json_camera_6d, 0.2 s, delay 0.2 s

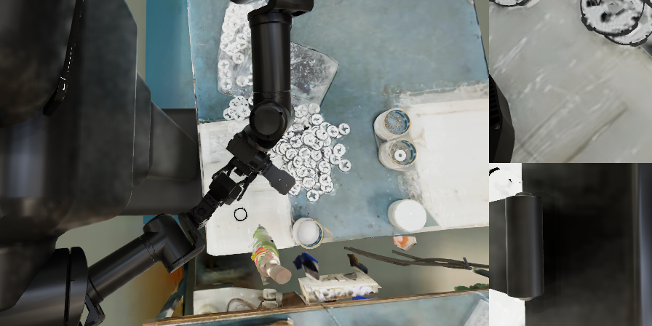R 13 -1 825, 56 -62 55, 76 64 -6, 38. L 14 -1 822, 0 9 100, -64 77 -7, 36. Camera 837, 0 -9 -100
{"right": {"position": [0.013, -0.001, 0.825], "rotation": [0.320, -0.455, -0.831, 0.764, 0.643, -0.058], "gripper": 0.038}, "left": {"position": [0.014, -0.001, 0.822], "rotation": [0.770, 0.635, -0.060, -0.638, 0.767, -0.067], "gripper": 0.036}}

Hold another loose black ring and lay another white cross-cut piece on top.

{"right": {"position": [0.013, 0.000, 0.825], "rotation": [0.322, -0.456, -0.830, 0.763, 0.643, -0.057], "gripper": 0.052}, "left": {"position": [0.013, -0.001, 0.823], "rotation": [0.768, 0.637, -0.061, -0.640, 0.765, -0.069], "gripper": 0.053}}
